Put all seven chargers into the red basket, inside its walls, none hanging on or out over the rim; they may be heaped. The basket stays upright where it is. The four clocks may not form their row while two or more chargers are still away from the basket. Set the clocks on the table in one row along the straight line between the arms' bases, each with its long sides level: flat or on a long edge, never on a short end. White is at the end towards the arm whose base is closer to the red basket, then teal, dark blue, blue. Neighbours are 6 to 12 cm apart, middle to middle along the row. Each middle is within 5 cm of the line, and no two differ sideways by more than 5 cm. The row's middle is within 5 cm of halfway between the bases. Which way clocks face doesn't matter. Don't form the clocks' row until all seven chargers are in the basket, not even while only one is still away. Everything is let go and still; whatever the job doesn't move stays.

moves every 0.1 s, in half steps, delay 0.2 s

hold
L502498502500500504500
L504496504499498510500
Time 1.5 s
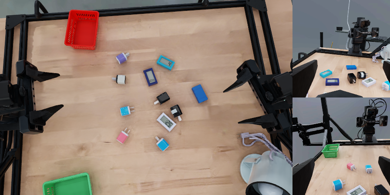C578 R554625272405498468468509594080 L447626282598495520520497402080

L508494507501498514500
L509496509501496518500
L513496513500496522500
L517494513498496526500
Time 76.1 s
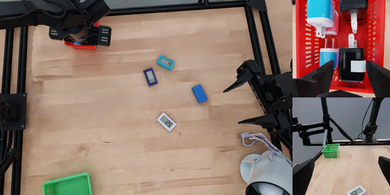C578 R554625272405498468468509594080 L448668342488595528599515491039

hold
L502488500
L500474500
L500468500
L500478500
L502480500500508502540
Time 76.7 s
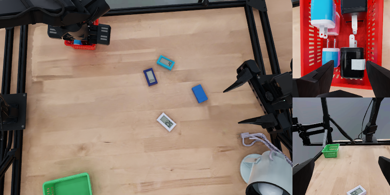C578 R554625272405498468468509594080 L448665342488595528599515491039

L502476500498518506540
L500484500498514504527
L500496500500504500508
hold
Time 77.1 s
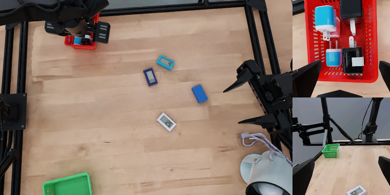C578 R554625272405498468468509594080 L448661342488595528597517484074

hold
hold
hold
L516498497498506500500
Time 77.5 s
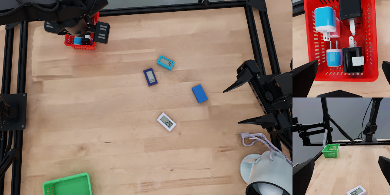C578 R554625272405498468468509594080 L448661342489595528597516484078

L555502488494526500500
L604506472488550499500
L644512448482570499500
L666518424480582497500
L669522404482588495500
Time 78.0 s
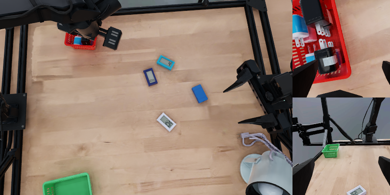C578 R554625272405498468468509594080 L463661338495597524591514461078

L657526389482588495500
L631524387486580495500
L597522403490562495500
L559514436494538498500
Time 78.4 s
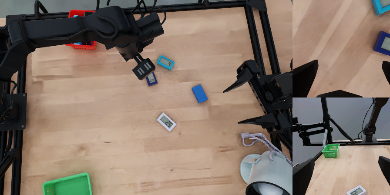C578 R554625272405498468468509594080 L495666318509599510553503415078

L522508474496516500500
L504502496
hold
hold
